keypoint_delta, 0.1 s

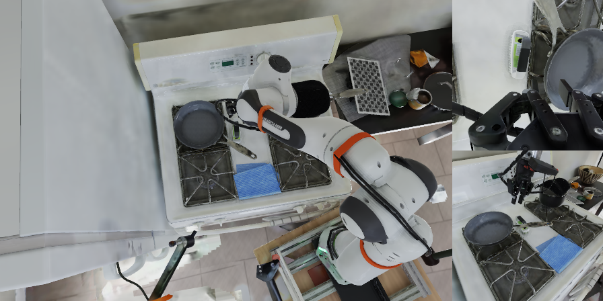R 32 1088 423, -34 94 -8, -91 -35 -21, 35. Camera 1248, 0 97 25, 100 0 0

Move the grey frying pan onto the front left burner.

R485512507492498499500500502
